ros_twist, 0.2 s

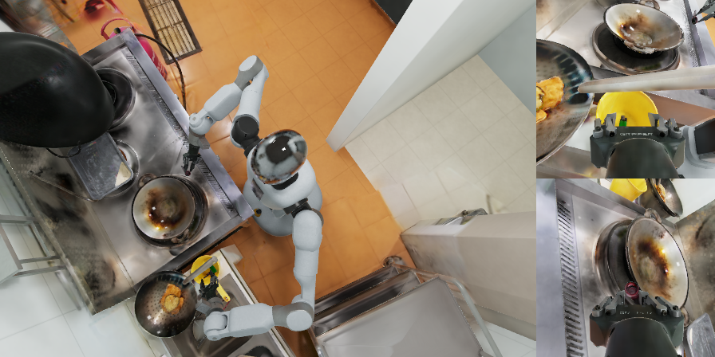R 314 -342 317, 66 31 -68, 75 -19 64, 27. L 520 159 306, -2 -64 -77, -96 -19 19, 62. Camera 146 160 1754, -11 -16 -98, -82 57 0

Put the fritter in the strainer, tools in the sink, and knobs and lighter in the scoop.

right_twist: {linear: {x: 0.109, y: 0.216, z: 0.027}, angular: {x: -0.64, y: -0.84, z: 0.62}}
right_gripper: {position: 0.000}
left_twist: {linear: {x: -0.049, y: 0.148, z: 0.137}, angular: {x: 0.00, y: 0.02, z: -0.02}}
left_gripper: {position: 0.101}
